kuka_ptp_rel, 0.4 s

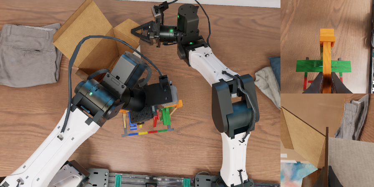R joints 21 133 96 21 -66 66, 482 87 208, 6 99 -11, 17 -12 -98, 3. L joints -35 77 79 -61 30 35, 214 -1 281, 9 -65 -75, -98 -19 5, 8. Camera 48 39 921, 29 2 -96, 6 -100 0

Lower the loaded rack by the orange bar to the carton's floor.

R: GRIP(0.0)
L: PTP_REL {A1 -1.13, A2 2.79, A3 10.15, A4 -1.45, A5 -10.64, A6 -12.95}
L: GRIP(0.0)
